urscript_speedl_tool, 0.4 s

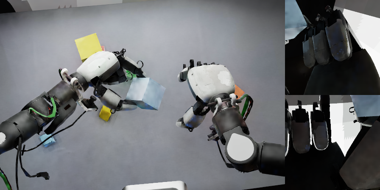R 99 828 216, -74 67 4, -4 1 -100, 89, tips 34 133 70, 39 16 79, 26 76 4, 40 74 -8, 53 73 -26. L -13 828 237, 94 0 -33, 33 0 94, 56, tips 35 -114 73, 35 -33 76, 20 -73 12, 33 -72 -2, 47 -71 -15. Camera 974, 0 96 26, 100 0 0

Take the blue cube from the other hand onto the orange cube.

speedl(in_tool([-0.028, 0.010, 0.019, 0.35, -0.31, 0.28]), a=5) # right
rq_move(5) # right
set_thumb([0.000, 0.000, 0.000]) # right
set_index([0.000, 0.000, 0.000]) # right
set_middle([0.000, 0.000, 0.000]) # right
set_ring([0.000, 0.000, 0.000]) # right
set_little([0.000, 0.000, 0.000]) # right
speedl(in_tool([0.000, 0.001, -0.005, -0.01, 0.01, 0.01]), a=5) # left
rq_move(152) # left
set_thumb([0.000, 0.000, 0.000]) # left
set_index([0.000, 0.000, 0.000]) # left
set_middle([0.000, 0.000, 0.000]) # left
set_ring([0.000, 0.000, 0.000]) # left
set_little([0.000, 0.000, 0.000]) # left
